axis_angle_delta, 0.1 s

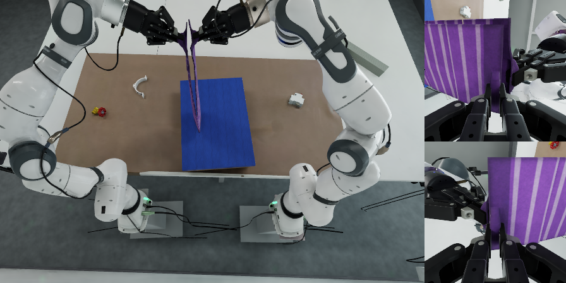R 391 53 653, -20 92 -34, 3 -34 -94, 12. L 384 109 651, -2 -86 -50, 5 -50 86, 12. Camera -197 -1 1182, 40 0 -92, 2 -100 1

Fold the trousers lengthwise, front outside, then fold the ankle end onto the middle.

right rotation: -0.46 -0.12 -0.88 0.1; gripper: 0.0
left gripper: 0.0
